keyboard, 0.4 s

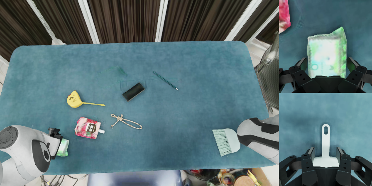R 501 851 108, -1 100 -2, 17 -2 -98, 46. L -392 865 70, 0 100 1, -23 1 -97, 85. Camera 878, 0 93 36, 100 0 0

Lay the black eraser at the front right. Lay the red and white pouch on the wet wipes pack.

R> a57 r40 w27 q3 z28 L> r22
